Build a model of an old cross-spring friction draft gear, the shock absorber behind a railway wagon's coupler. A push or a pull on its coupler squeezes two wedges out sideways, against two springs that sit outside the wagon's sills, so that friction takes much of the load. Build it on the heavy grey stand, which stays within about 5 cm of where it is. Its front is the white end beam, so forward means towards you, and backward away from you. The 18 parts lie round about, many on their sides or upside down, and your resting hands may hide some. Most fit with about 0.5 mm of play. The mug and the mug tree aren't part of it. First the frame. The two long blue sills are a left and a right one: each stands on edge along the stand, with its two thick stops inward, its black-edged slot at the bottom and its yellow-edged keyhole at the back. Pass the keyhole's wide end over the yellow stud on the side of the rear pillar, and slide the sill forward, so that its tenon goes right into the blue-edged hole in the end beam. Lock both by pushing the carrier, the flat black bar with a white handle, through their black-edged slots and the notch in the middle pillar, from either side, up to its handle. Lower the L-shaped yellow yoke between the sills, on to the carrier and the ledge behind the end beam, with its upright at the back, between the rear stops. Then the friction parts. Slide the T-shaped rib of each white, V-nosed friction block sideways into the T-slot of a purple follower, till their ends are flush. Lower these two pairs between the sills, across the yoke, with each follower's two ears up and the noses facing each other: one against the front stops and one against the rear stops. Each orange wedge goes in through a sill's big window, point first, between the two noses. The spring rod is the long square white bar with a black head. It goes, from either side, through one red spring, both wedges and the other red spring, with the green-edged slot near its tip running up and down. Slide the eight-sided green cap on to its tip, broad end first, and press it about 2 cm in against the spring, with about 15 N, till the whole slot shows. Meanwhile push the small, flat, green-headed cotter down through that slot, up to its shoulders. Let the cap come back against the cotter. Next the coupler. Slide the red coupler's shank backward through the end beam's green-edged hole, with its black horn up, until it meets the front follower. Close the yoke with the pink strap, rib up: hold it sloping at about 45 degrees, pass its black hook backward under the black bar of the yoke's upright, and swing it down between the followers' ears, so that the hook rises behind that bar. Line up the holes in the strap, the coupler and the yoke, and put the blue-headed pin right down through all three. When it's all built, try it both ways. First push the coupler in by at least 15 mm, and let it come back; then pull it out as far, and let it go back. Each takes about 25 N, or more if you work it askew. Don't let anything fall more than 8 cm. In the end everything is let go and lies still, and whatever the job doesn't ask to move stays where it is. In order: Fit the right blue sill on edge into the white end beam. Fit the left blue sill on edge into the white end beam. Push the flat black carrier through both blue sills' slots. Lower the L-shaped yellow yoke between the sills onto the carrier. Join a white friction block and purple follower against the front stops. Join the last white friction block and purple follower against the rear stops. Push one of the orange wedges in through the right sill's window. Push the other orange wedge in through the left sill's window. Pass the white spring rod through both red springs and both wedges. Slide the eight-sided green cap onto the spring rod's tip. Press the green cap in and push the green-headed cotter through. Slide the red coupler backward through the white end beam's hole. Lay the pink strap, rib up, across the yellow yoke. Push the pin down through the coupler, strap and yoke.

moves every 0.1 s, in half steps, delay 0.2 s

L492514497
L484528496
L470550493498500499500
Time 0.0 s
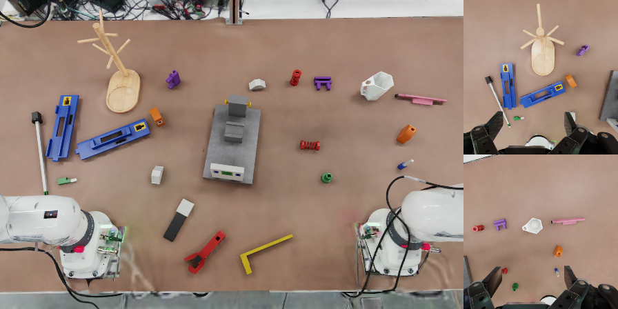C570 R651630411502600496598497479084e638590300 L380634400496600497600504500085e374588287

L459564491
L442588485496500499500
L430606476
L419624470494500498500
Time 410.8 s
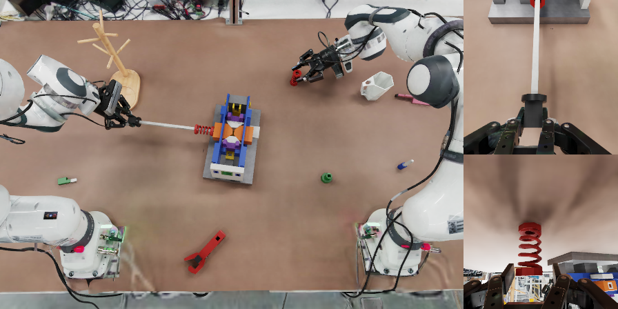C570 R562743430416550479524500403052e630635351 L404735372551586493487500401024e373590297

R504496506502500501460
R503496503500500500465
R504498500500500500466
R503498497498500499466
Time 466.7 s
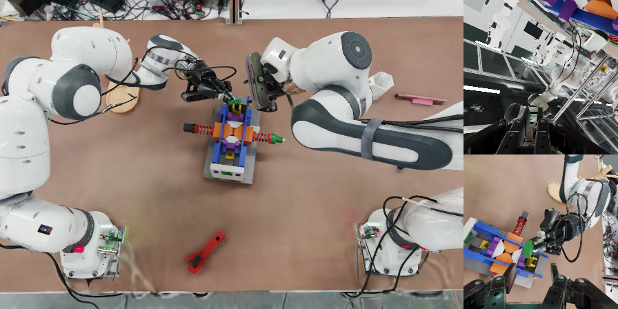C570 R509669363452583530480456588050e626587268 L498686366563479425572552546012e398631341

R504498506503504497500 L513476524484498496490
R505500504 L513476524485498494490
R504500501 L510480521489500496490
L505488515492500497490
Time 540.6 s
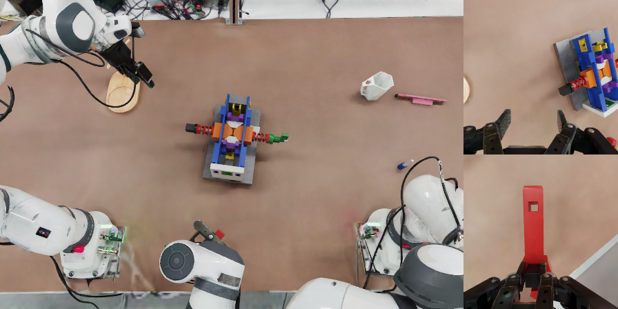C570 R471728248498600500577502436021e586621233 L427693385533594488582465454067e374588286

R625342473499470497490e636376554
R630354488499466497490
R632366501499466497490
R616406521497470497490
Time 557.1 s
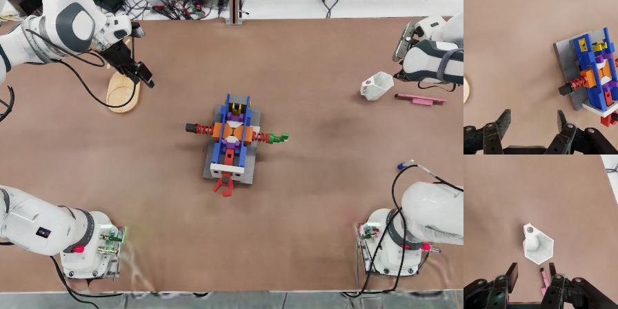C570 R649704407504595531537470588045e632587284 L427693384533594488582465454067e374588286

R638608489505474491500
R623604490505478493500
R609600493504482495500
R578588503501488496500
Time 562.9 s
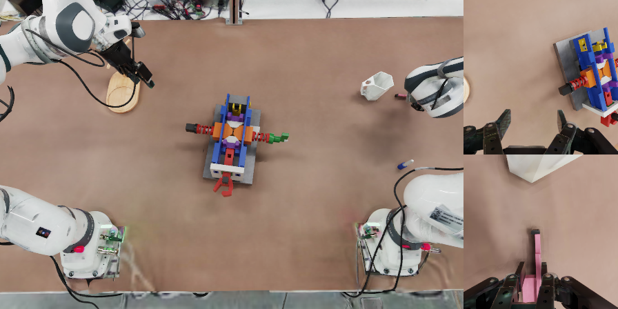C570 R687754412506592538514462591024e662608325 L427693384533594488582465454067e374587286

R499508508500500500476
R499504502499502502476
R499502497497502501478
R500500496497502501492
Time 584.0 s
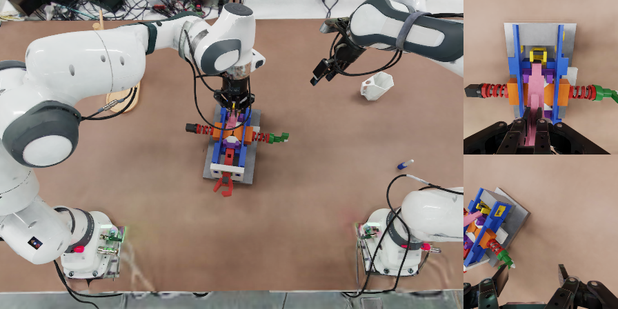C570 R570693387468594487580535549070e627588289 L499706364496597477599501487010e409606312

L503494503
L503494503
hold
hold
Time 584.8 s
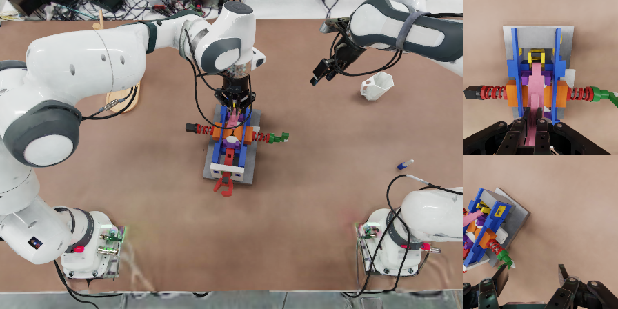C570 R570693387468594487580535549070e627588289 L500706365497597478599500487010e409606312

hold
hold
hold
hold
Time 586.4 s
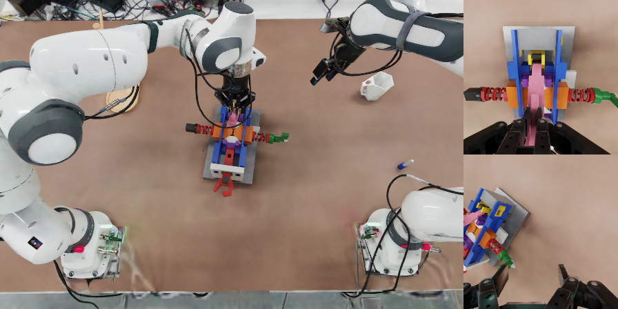C570 R570693387468594487580535549070e627588289 L500707366497597477599500487010e409607313

L501510509
L503512510
L502512511
L502514511
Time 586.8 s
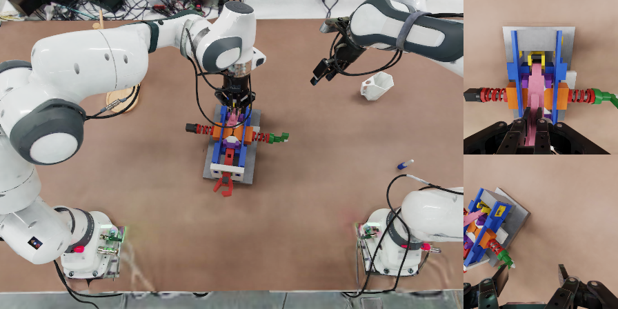C570 R570693387468594487580535549070e627588289 L500707366496597477599500487010e410608314

L502516511
L502516511
L502516511
L502516511
L502516511
L500500500
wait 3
L500498500
L501498498504500500490
L500498500
L501498503
L500498504
L502498507
L501498509
L503500510
L503502510
L503504510
L504506508
L502508507
L502510507
L502512507
L502516507
L502518505
L502520505
L502524505
L503526503
L501528503
L501530503
L501532503
L501532503
L501534503
L501534503
L501534503
L501534503
L501534503
L501532503
L501532503
L500532504
L500532504
L503514499
L502496494
L502492494
L502486494
L501486496
L501488496
L501488498
L502490501
L501490503
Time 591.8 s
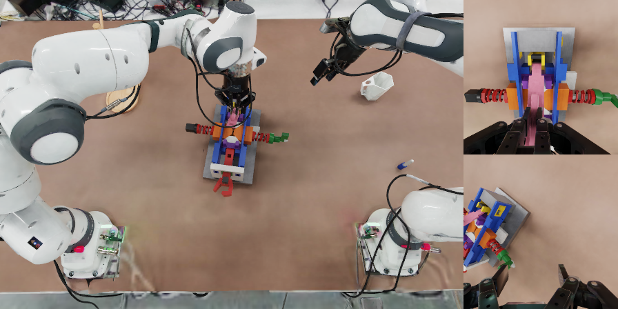C570 R570693387468594487580535549070e627588289 L500707367496597477599501486010e410608314

L502492505
L502492505
L502494505
L501496503
L501498503
hold
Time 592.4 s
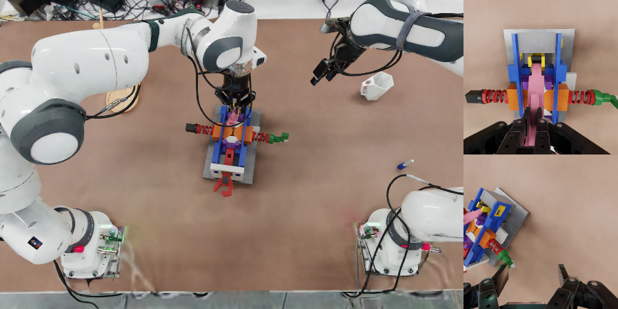C570 R570693387468594487580535549070e627588289 L500707367496597478599501486010e410608314

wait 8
L501500498
L500502500
L500504500
L500508500
L500510500
L500512500
L500514500
L500516500
L500518500
L499518497
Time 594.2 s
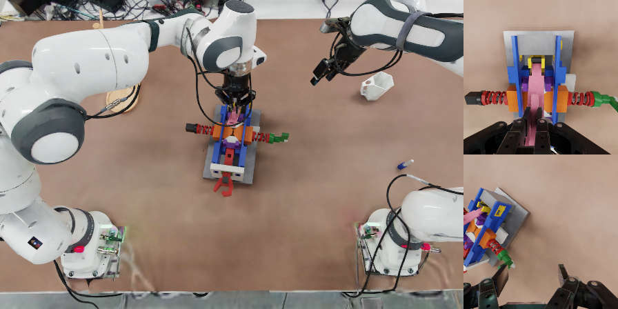C570 R570693387468594487580535549070e627588289 L500707368496598479599500486010e410608314

L499518497
L498518495
L498518493
L496520492
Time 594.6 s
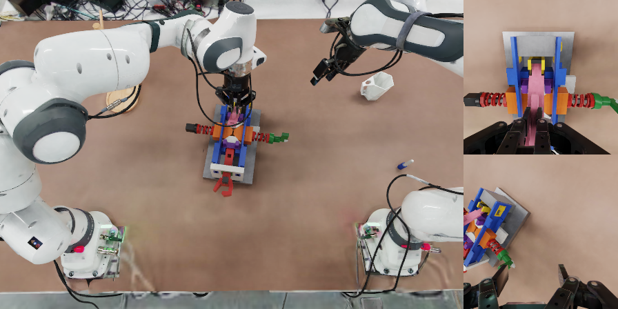C570 R570693387468594487580535549070e627588289 L500708368497598479599500486010e410608314

L497522490
L497522490
L496522488
L497524486
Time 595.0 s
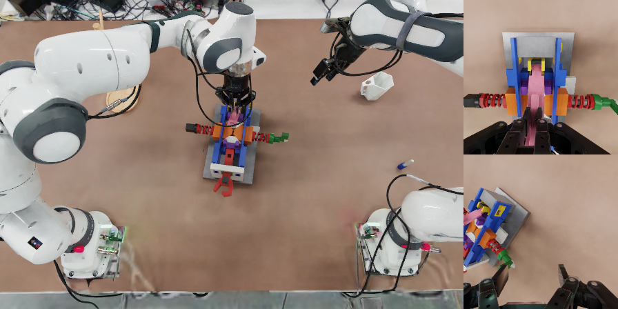C570 R570693387468594487580535549070e627588289 L500709369497598479599500487010e410608314

L497522486
L497522486
L497520486
L497520486
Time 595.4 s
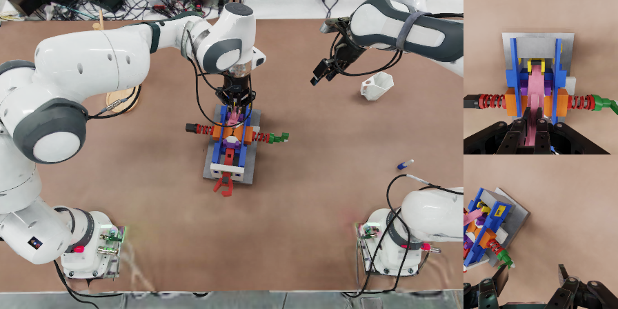C570 R570693387468594487580535549070e627588289 L500709369497598479599500487010e410608314

L497520486
L497518486
L498514489
L499506491
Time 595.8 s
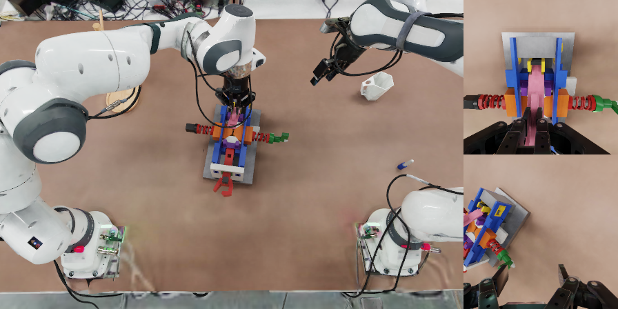C570 R570693387468594487580535549070e627588289 L500710368497598479599500487010e410609314

hold
hold
hold
hold
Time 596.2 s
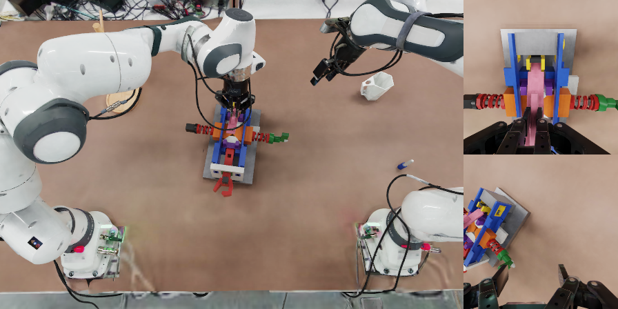C570 R570693387468594487580535549070e627588289 L500712367497598478599500486010e410609314

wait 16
L501498498
L501498496
L500500494
L502500490
L500500487
L499500485
L497500484
L495500483
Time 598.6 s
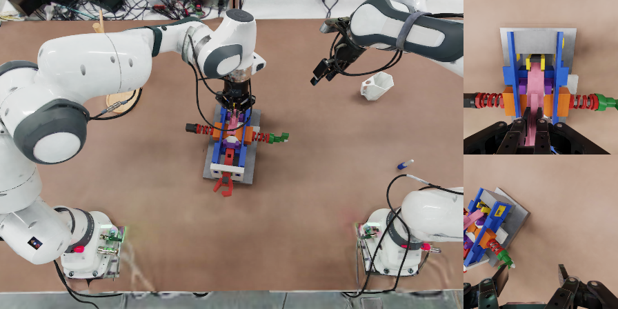C570 R570693387468594487580534549070e627588289 L500712366496598478599501487010e410609314

L496500482
L496500482
L495500483
L497502486
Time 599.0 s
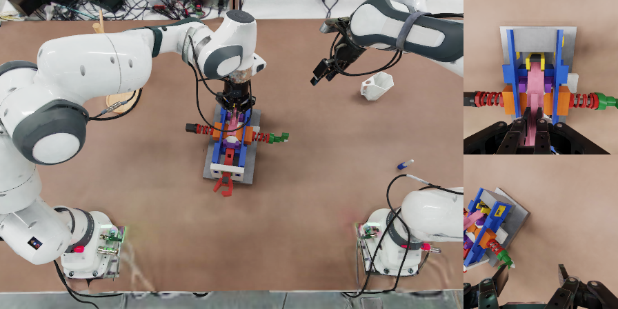C570 R570693387468594487580534549070e627588289 L500712366496598478599501487010e410608314

L498502489
L497502490
L497502490
L498502493
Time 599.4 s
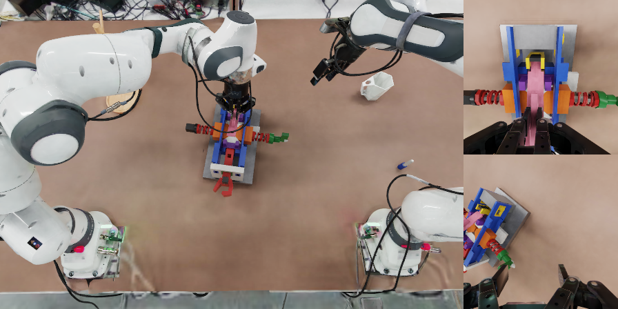C570 R570693387468594487580534549070e627588289 L500712365496598478599501486010e410608313

L500502496
hold
hold
hold
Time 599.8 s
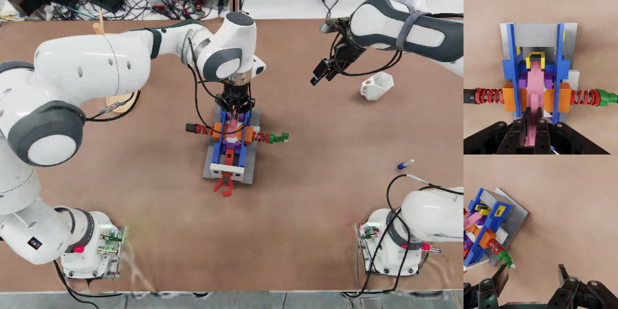C570 R570693387468594487580534549070e627588289 L500712364496598479599501486010e410607313

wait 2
L499502502499500497490
L499502504500500496490
L499504504
L498504506
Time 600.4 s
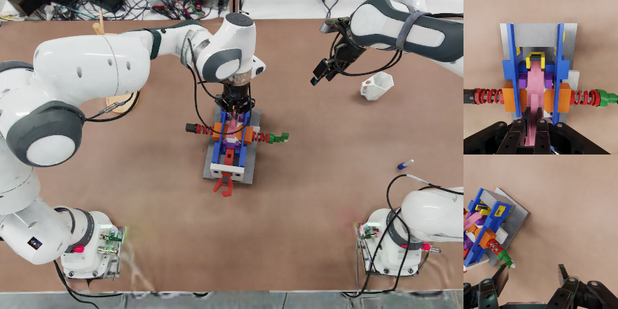C570 R570693387468594487580534549070e627588289 L500712364496598479599501486010e409607313

L498506506501502496490
L500506506
L498508506503502497490
L498508506505502498490
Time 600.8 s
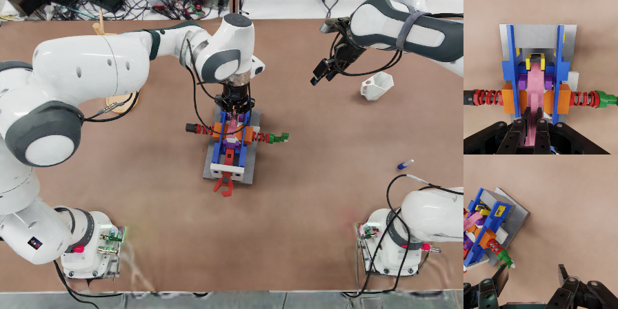C570 R570693387468594487580534549070e627588289 L500712364498598480599500487010e409606312

L499512504510502497490
L499514504514502497490
L497516501518502498490
L498518499524504498490
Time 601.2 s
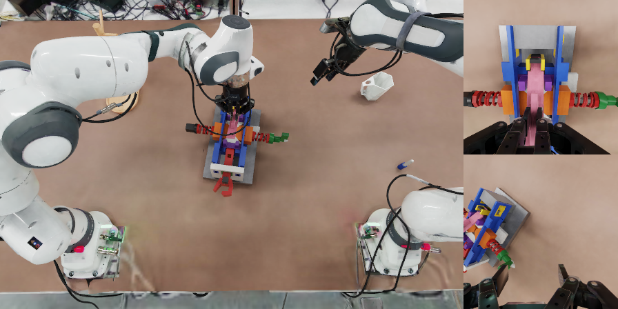C570 R570693387468594487580534549070e627588289 L500713364499598482599498488010e408605311

L498520495528504500490
L496520492532504499490
L496518492530504500490
L496516492528504500490
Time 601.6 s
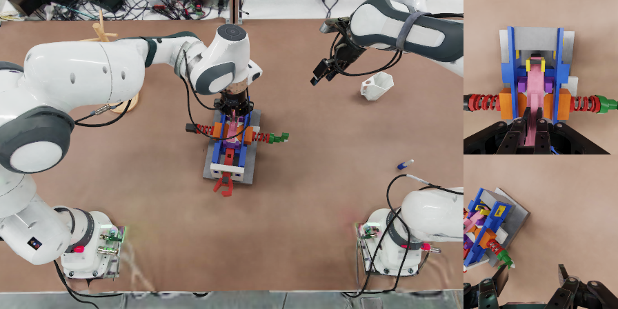C570 R570693387468594487580534549070e627588289 L500715364501600490599497488010e407603308

L498512495523506502490
L499510497518504502490
L498506499512504502490
L499504504509504503490
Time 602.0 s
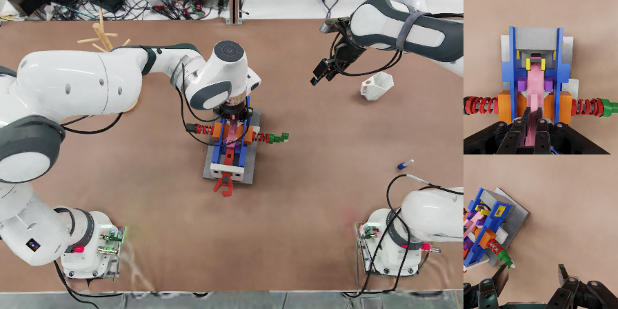C570 R570693387468594487580534549070e627588289 L500717362503600501599497488010e405600304

L498504506508504503490
L500502506507504505490
L500502506507504505490
L500502506505504504490
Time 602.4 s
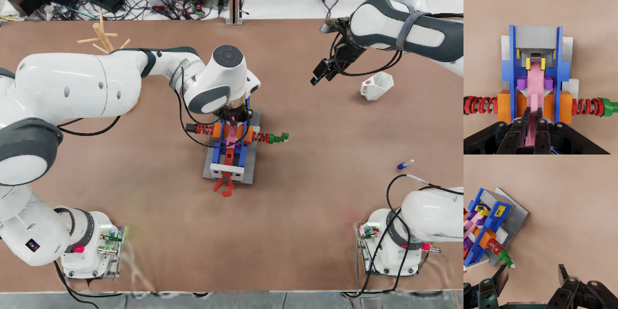C570 R570693387468594487580534549070e627588289 L499717361503600503599497488010e405600303

L500500506
L499500508
L501500509
L502500507
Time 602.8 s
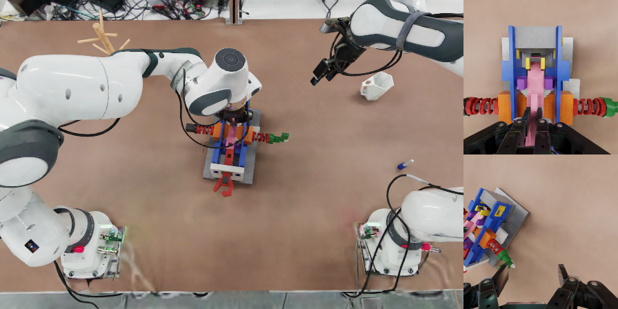C570 R570693387468594487580534549070e627588289 L499718361502600505599499486010e405600303

L502500507
L502500507
L502500507
L502500507
L502500507
L502500507
L500500504
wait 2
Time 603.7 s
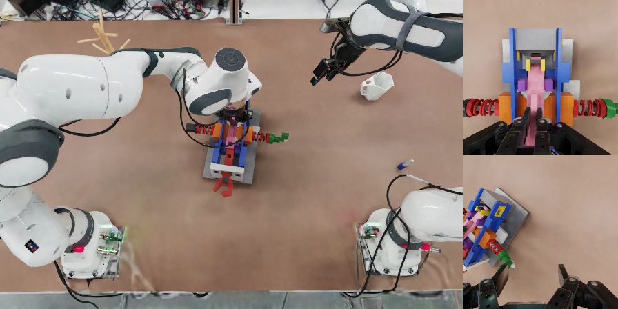C570 R570693387468594487580534549070e627588289 L499718362502600506599499486010e405600303

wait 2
L500502496502500501490
L499504491506502500490
L500508489511502500490
L499510487513500499490
L499512485514498497490
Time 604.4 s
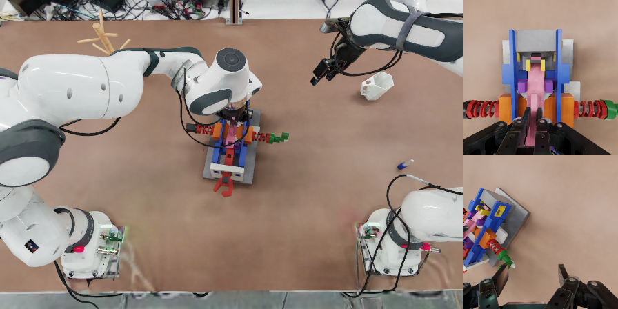C570 R570693387468594487580534549070e627588289 L499718363501600507599500485010e406600303

L498512482515498495490
L497508484515498495490
L495508483513500494490
L495508483513500494490
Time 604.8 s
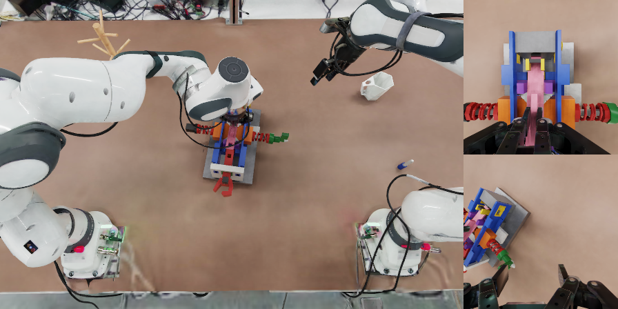C570 R570693387468594487580534549070e627588289 L500719362500599514599502485010e406600302

L495508483511500493490
L495508483514500492490
L495510483514500492490
L495510483515500493490
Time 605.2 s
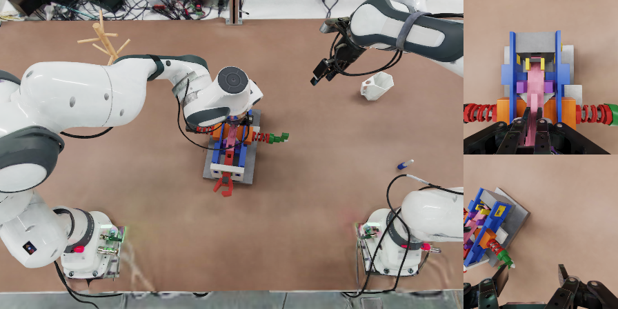C570 R570693387468594487580534549070e627588289 L499720362501598520599502485010e406599300

L495512483515500493490
L495512483517500494490
L495512483516500491490
L495512483516500491490
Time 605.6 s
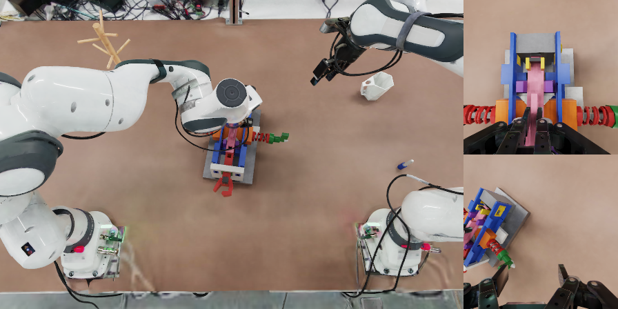C570 R570693387468594487580534549070e627588289 L499722362501596527599503485010e406599299

L495510483514500492490
L495510483512500491490
L495508483509502493490
L495508483507502494490
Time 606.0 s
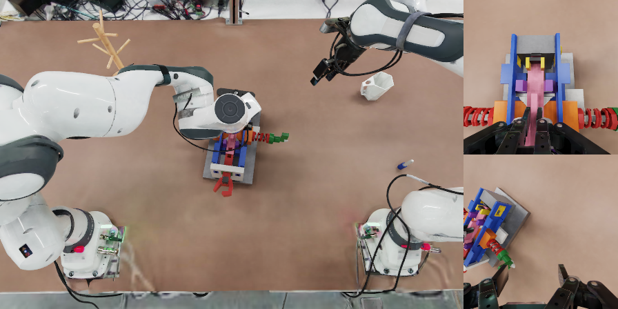C570 R570693387468594487580534549070e627588289 L499723361503594535599503486010e407598298

L495510483505502493490
L496510482502502494490
L494510481
L494510481
